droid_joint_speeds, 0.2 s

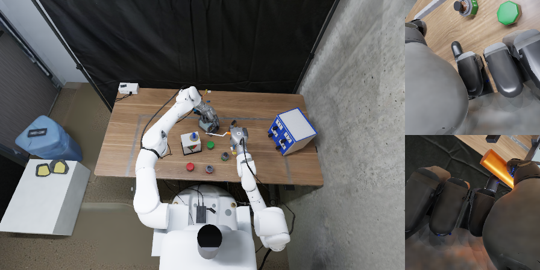R joints -71 -19 -15 -145 -96 -10 42, 508 -131 233, 49 -8 -87, -85 17 -49, 15, tips -53 -153 225, -52 -177 225, -27 -140 130, -8 -146 122, 9 -152 116. L joints -21 15 74 -51 -16 24 -68, 545 -38 228, -83 -29 -48, 52 -10 -85, 40, tips -62 147 219, -63 199 219, -28 152 127, -8 157 118, 9 162 111. Camera -86 39 1314, 47 1 -88, 3 -100 1

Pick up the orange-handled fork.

[0.00, 0.00, 0.00, 0.00, 0.00, 0.00, 0.00, 1.00, 0.000, 0.000, 0.000, 0.000, 0.000, 0.000, 0.000, 0.000, 0.000, 0.000, 0.000, 0.000, 0.000, 0.000, 0.000, -0.08, -0.16, 0.08, 0.20, 0.03, -0.12, -0.16, 0.58, 0.000, 0.000, 0.000, 0.000, 0.000, 0.000, 0.000, 0.000, 0.000, 0.000, 0.000, 0.000, 0.000, 0.000, 0.000]
